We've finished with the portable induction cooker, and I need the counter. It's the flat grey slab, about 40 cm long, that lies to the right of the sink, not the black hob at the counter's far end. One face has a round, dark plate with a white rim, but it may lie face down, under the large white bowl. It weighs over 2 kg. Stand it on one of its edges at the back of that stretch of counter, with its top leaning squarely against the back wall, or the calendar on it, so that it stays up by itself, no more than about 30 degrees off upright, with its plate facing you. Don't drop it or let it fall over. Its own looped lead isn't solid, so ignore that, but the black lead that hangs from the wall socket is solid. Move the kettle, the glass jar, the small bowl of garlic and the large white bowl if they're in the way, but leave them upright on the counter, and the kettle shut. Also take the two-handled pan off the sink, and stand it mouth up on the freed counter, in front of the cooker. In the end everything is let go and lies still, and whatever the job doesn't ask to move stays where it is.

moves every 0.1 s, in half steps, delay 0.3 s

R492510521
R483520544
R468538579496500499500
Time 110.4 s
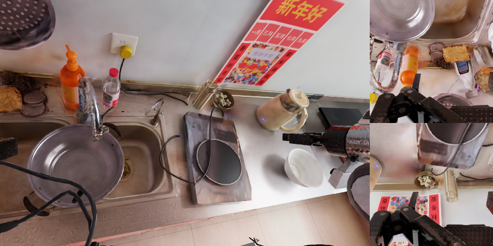C554 R629612329491587549402500482087e639569179 L447610290488586549403500477088e492570145

R460542598
R453546611496498501500
R455548611496498501500
R455548611496498499500
R455546613496500499500
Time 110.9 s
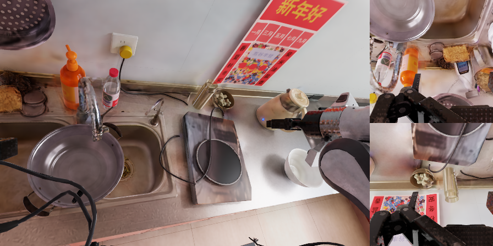C554 R622620345491588548402501481087e638555196 L447610290488586549403500477088e492570145

R453546611496500501500
R455546611496500499500
R458550610496500499500
R458554610
R465558601498498500500
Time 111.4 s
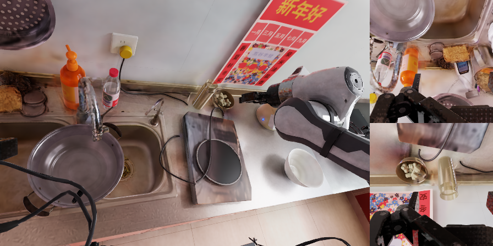C554 R609635377491589544402500480087e632544238 L447610290488586549403500477088e492570145

R469562594
R476566581
R481568574
R487554553
R491538537
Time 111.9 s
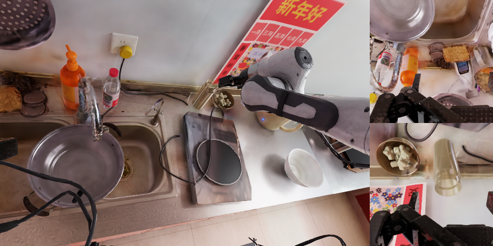C554 R601649401491590542402500479087e626548266 L447610290488586549403500477088e492570145

R495512515
R497502505
hold
hold
hold
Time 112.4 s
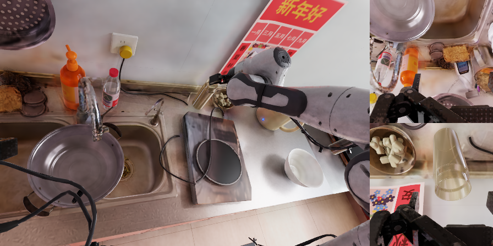C554 R599660411491590542402500479087e623554280 L447610290488586549403500477088e492570145

R495514503
R490528508
R488542518
R491546525
R495546525
R495546524
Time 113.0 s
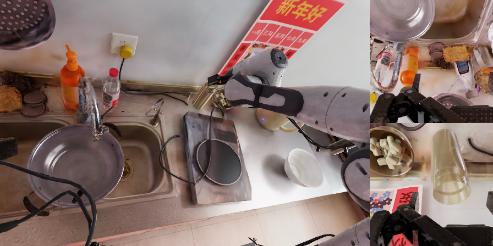C554 R598664412491590542402500478087e622556282 L447610290488586549403500477088e492570145

R496538520
R496530518
R498514512498500500460
R499504506498500500460
R500500502500500500460
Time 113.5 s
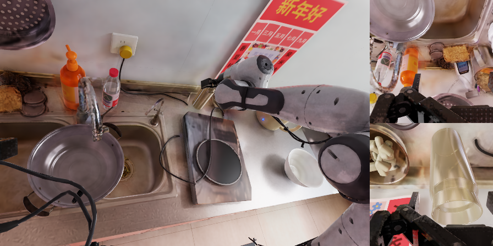C554 R596675417491590542402500479087e620562290 L447610290488586549403500477088e492570145

R500500500500500500460
R500502498500500500460
R500502498500500500460
R500502498500500500460
hold
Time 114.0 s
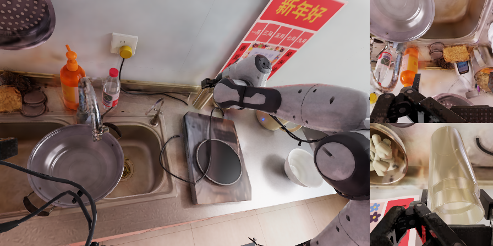C554 R596676418491591541402500479065e620563291 L447610290488586549403500477088e492570145

R496484497
R493468496
R490456500
R490458500
R495480503
R499492504
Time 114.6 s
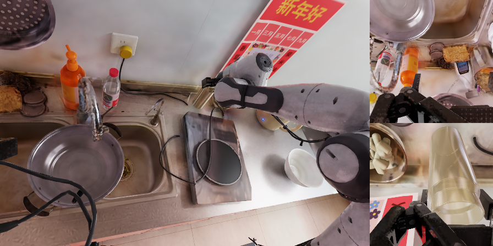C554 R595673417491591541402500478065e620562290 L447610290488586549403500477088e492570145

R501496504
R499494504
R499494504
R499494504
R499494504
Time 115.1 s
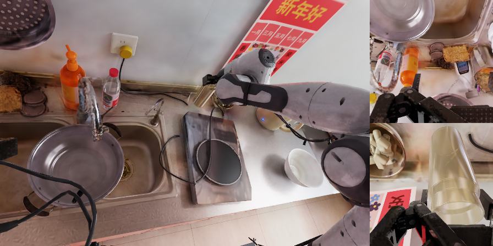C554 R594670417491591541402500478065e620561288 L447610290488586549403500477088e492570145

R500496502
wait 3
R478498496
R459498492
R428496484
R414496479
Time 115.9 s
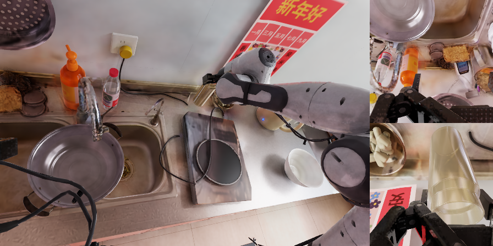C554 R593669417491591541402500479065e618561288 L447610290488586549403500477088e492570145

R407498465
R407502455
R428514453
R445522458
R477532481
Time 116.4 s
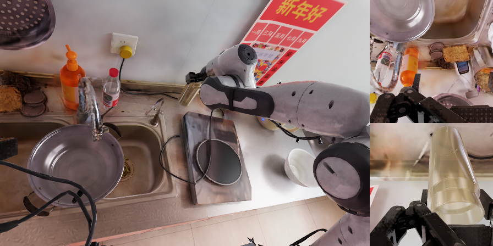C554 R572668411491591541402500478065e612561286 L447610290488586549403500477088e492570145

R495534497
R505528507
R501516504
R498504502500500502523
R498504502500500502523
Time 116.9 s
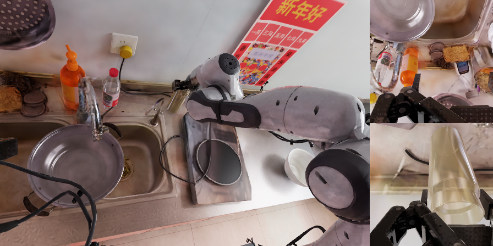C554 R563675404492591541402501479065e607561284 L447610290488586549403500477088e492570145

R500504502500500500523
R500504502500500500517
R500504500500500500507
R500504500
R500504500
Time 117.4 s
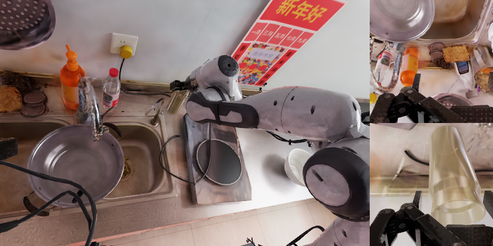C554 R563676404491591541402500479084e607562285 L447610290488586549403500477088e492570145

R500504500
hold
hold
R502480490
R504458480
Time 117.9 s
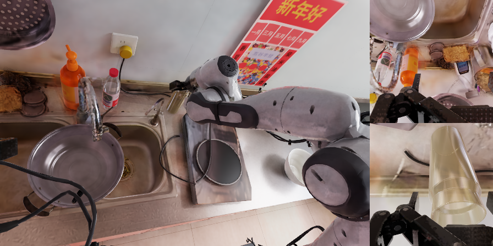C554 R563676404491591541402500479087e607561284 L447610290488586549403500477088e492570145

R513426466
R521412457496500497500
R560436484493502486460
R596468511486502477460
R616498542485502473460
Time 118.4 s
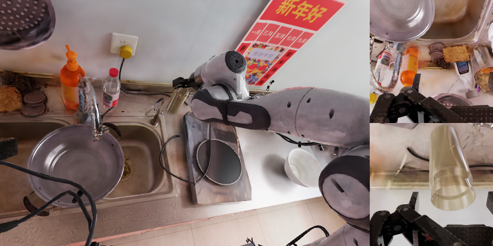C554 R564666400491590542402500479087e610557280 L447610290488586549403500477088e492570145

R611504547485502473460
R609514546485504473468
R607522546485504473479
R589546544490502480489
R567566540493500486500
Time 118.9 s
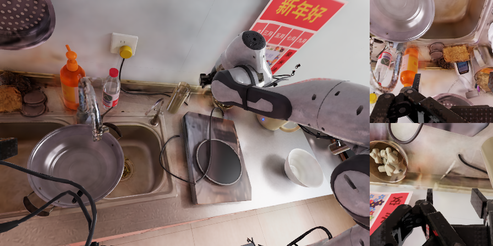C554 R590660405511595530404518480048e614556279 L447610290488586549403500477088e492570145

R541584531497500495500
R529584528
R515564519
R510544512
R503514507
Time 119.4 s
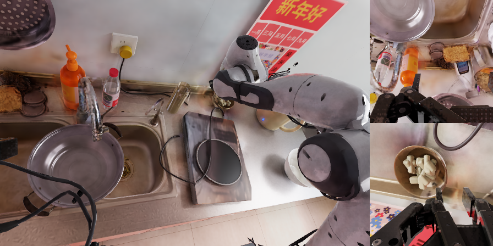C554 R610676415525594523406529480032e613566292 L447610290488586549403500477088e492570145

hold
hold
hold
hold
R502514502498500500494
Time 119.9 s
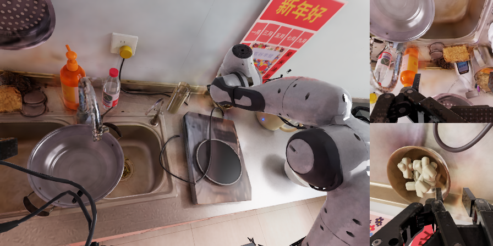C554 R611684417524594524406529480032e612571297 L447610290488586549403500477088e492570145

R503528505498500500494
R506544511500500500495
R507546516
R507540514
R506534511
R504526509
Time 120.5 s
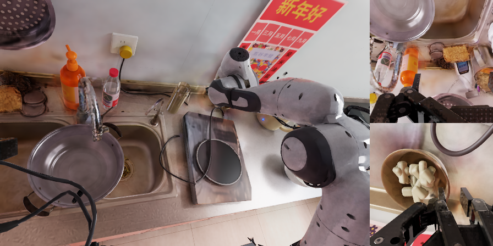C554 R612691418524594523406529480026e612574299 L447610290488586549403500477088e492570145

R504522509
R503512507500500500474
R501506504500500500474
R500502502500500500477
R500502502500500500488
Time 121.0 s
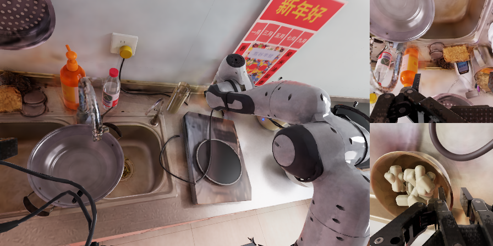C554 R614698420524594523406529480023e612579303 L447610290488586549403500477088e492570145

R498502500500500500493
R498504500500500500493
R502478498500500500493
R505454495
R507436493
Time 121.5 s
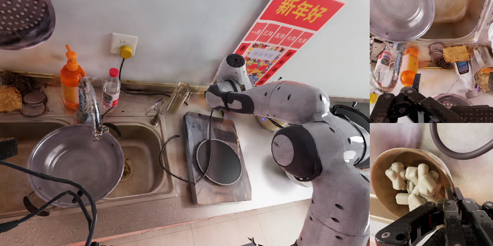C554 R614698421524594523406529480006e612579303 L447610290488586549403500477088e492570145

R510440492
R507472495
R504494499
hold
R499496504
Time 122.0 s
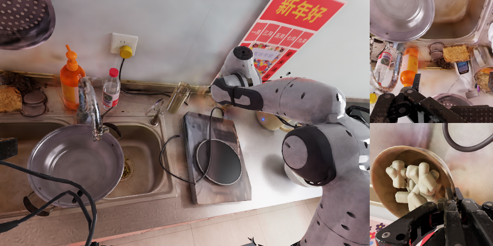C554 R615687420524594522406529480006e613574300 L447610290488586549403500477088e492570145

R502496502
hold
hold
hold
hold
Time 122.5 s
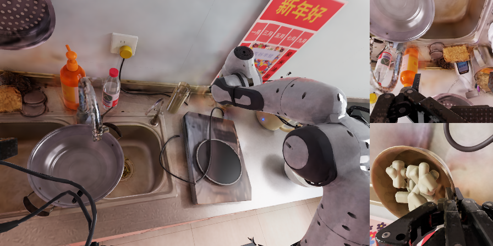C554 R616688420524594523406529480006e614573299 L447610290488586549403500477088e492570145

R516492483
R529486467
R552476443
R563476429
R569484412
R564490403
R558500395
R558502393
